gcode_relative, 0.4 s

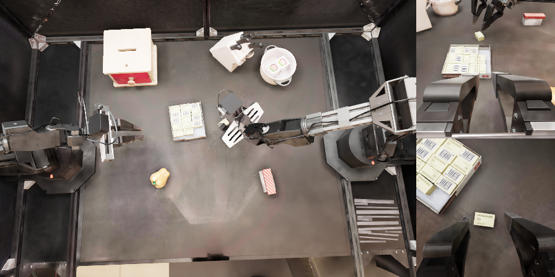R 107 -52 50, 45 44 -78, 70 -71 0, 40. L 55 205 123, 10 -90 -43, -99 -11 1, 13. Camera -146 15 917, 22 -1 -98, -4 -100 0

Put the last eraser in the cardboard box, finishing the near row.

T1 G91 G1 X1.3 Y-2.7 Z-1.3 A-6.6 B5.0 C12.2 S40.0
T2 G91 G1 X0.0 Y0.0 Z0.0 A0.0 B0.0 C0.0 S14.0
